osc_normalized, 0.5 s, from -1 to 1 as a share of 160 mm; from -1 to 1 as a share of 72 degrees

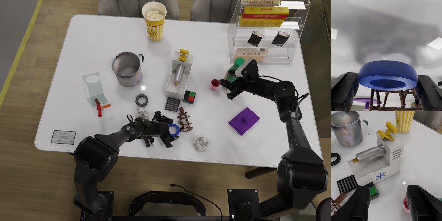R 461 -176 241, 55 65 -53, 76 -65 0, 38. L 316 16 25, 24 -58 -77, 93 37 1, 61. Camera 13 40 978, 38 1 -92, 6 -100 1

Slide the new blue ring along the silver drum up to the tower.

[0.000, 0.000, 0.000, 0.000, 0.000, 0.000, 0.14, -0.039, 0.204, 0.523, 0.237, -0.236, -0.249, -0.08]
